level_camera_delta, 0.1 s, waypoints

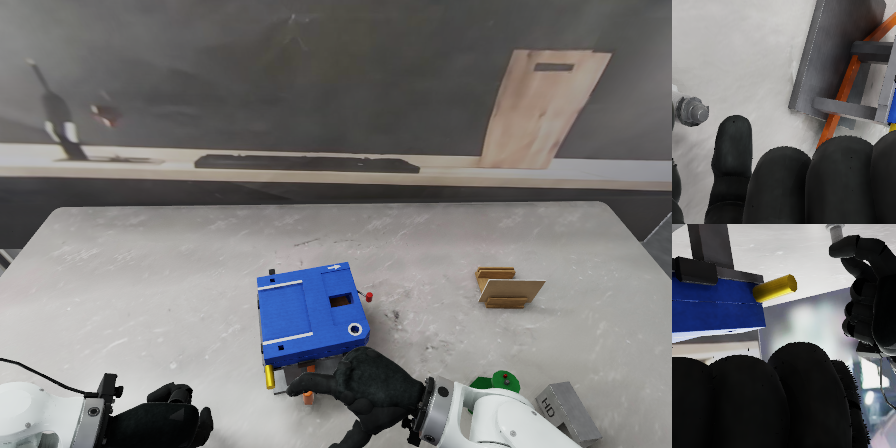R -19 560 182, -75 53 -40, 58 22 -79, 72, tips -27 -105 192, -10 -199 205, 2 -129 114, 45 -151 89, 21 -128 75. L -241 654 218, -3 87 50, 100 0 4, 31, tips -26 140 205, -25 171 193, -16 130 115, -2 131 104, 11 127 98. Camera 711, 0 70 72, 100 -1 0

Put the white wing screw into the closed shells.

R500500500500499501502t501500500i501501500m500500500 L499518500500500500503t501501500i501499500l500500500
